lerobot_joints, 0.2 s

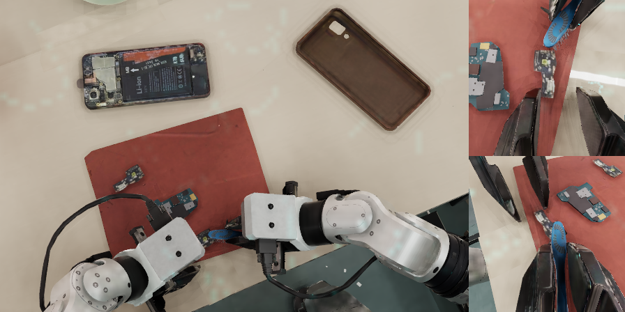R joints -20 -35 24 -37 18 52 31, 224 -6 32, 29 78 -55, 93 -37 -3, 11. L joints -45 68 -47 -29 -40 42 -33, 219 57 19, 7 -63 -77, -99 -15 4, 27. Camera 86 49 933, 24 -10 -97, -37 -93 0
{"right_j1.pos": -19.8, "right_j2.pos": -35.3, "right_j3.pos": 24.2, "right_j4.pos": -36.8, "right_j5.pos": 18.4, "right_j6.pos": 52.3, "right_j7.pos": 30.8, "right_grip.pos": 14, "left_j1.pos": -45.3, "left_j2.pos": 67.8, "left_j3.pos": -47.2, "left_j4.pos": -29.1, "left_j5.pos": -40.0, "left_j6.pos": 41.5, "left_j7.pos": -33.2, "left_grip.pos": 33}

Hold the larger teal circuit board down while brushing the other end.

{"right_j1.pos": -20.0, "right_j2.pos": -35.3, "right_j3.pos": 23.9, "right_j4.pos": -36.8, "right_j5.pos": 18.6, "right_j6.pos": 51.9, "right_j7.pos": 31.1, "right_grip.pos": 0, "left_j1.pos": -46.1, "left_j2.pos": 67.6, "left_j3.pos": -46.5, "left_j4.pos": -29.3, "left_j5.pos": -40.0, "left_j6.pos": 41.4, "left_j7.pos": -32.9, "left_grip.pos": 33}
